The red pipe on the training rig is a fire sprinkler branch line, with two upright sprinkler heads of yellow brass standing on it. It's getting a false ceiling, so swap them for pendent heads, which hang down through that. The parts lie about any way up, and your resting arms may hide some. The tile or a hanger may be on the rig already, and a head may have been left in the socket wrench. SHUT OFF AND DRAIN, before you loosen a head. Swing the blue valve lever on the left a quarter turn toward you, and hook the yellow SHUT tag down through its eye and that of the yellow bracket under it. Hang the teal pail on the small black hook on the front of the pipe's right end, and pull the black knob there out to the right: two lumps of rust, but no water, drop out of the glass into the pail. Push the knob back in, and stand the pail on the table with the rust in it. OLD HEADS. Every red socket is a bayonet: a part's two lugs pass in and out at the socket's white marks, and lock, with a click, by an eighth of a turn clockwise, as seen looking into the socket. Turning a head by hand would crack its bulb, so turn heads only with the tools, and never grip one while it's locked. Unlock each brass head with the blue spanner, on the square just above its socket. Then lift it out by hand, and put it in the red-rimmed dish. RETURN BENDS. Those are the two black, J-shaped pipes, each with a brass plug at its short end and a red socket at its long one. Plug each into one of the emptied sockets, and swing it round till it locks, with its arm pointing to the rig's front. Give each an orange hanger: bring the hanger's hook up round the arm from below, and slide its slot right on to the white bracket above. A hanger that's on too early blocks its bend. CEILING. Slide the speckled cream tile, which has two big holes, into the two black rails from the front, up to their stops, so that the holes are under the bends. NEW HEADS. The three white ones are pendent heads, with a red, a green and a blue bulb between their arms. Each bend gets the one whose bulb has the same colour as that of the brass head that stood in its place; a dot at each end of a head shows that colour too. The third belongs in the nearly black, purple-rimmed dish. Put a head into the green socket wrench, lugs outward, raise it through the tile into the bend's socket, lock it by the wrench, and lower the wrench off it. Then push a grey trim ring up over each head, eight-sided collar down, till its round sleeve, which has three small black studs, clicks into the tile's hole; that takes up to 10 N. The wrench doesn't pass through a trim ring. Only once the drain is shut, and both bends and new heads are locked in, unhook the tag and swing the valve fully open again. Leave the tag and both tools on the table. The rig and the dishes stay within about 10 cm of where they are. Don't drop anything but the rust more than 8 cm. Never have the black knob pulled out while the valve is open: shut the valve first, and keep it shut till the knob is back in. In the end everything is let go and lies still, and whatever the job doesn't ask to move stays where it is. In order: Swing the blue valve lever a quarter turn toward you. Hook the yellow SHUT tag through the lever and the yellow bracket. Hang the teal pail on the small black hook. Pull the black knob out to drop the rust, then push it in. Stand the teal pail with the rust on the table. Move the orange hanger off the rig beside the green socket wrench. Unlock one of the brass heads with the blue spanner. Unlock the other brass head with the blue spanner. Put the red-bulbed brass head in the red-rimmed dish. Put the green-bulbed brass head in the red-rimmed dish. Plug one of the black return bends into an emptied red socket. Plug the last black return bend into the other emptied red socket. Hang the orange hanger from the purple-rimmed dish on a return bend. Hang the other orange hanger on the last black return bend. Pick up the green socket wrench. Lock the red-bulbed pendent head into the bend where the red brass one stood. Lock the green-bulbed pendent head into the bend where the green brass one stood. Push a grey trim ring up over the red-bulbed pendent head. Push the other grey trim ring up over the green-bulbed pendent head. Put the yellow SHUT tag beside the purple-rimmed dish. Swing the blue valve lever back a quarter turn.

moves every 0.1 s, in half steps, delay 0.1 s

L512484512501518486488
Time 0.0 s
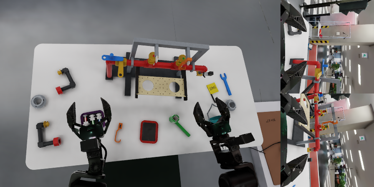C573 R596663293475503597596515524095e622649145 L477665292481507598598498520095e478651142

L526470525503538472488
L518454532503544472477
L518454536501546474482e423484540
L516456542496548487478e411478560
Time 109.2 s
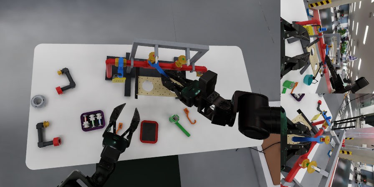C573 R549655311446550567578499563014e646568243 L519659280539517590592500460042e441631153

R501502506498492500490
R507504505498484500490
R513502509500482498490
R515504509500480498490
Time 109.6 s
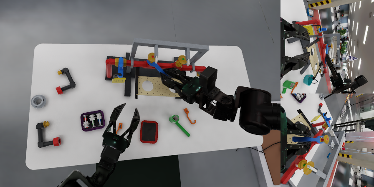C573 R548655313441550563572500569014e647568243 L519659280539517590592500460042e441631153

R511502506500488500490
R507502503
R502502498
R502504498
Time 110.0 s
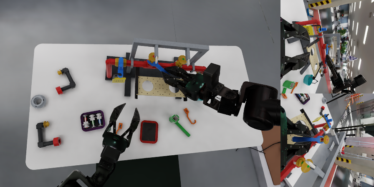C573 R550656314436550558567499574014e648567242 L519659280539517590592500460042e441631153

R502504498
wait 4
R505500495500504498490
R508500491
R511500488
R512500488
R512500488
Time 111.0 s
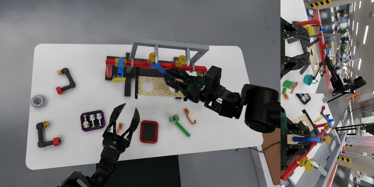C573 R551656312438551559568499573014e649567241 L519659280539517590592500460042e441631153

R510500490
R507500493
R507498493
R508498489
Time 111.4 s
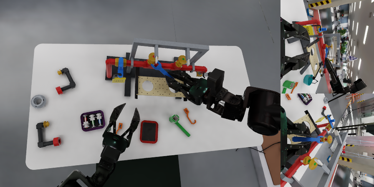C573 R554656310438551559568499573014e651567240 L519659280539517590592500460042e441631153

R508498489
R505500493
hold
hold
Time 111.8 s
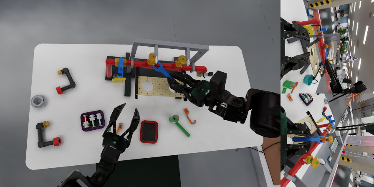C573 R555656308438551559569499573014e654567238 L519659280539517590592500460042e441631153

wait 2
R521492476499504506490
R544488451500506512490
R565490437499508514490
R571490436499508516490
